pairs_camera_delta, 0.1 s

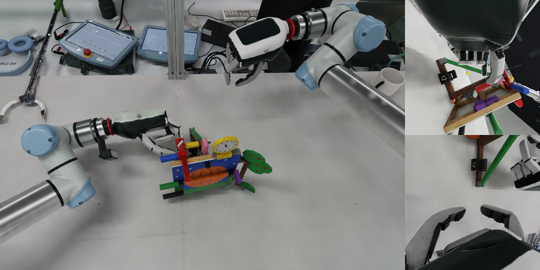R 90 -153 779, -41 66 63, -87 -7 -49, 26, tips 25 109 203, 29 147 205, 11 102 144, -14 105 142, -31 108 141. L -71 40 735, 72 66 -20, 69 -64 35, 23, tips -29 101 209, -31 139 211, -15 98 148, 10 103 143, 26 109 141. Camera 804, 4 -52 -85

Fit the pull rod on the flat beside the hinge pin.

R: position x=+0 y=+0 z=+0 grip=+4 thumb thumb_x=+0 thumb_y=+0 thumb_z=+0 index index_x=+0 index_y=+0 index_z=+0 ring ring_x=+0 ring_y=+0 ring_z=+0 | L: position x=-4 y=-3 z=+1 grip=+7 thumb thumb_x=+0 thumb_y=+0 thumb_z=+0 index index_x=+0 index_y=-1 index_z=+0 middle middle_x=+0 middle_y=+0 middle_z=+0 ring ring_x=+0 ring_y=+0 ring_z=+0 little little_x=+0 little_y=+0 little_z=+0
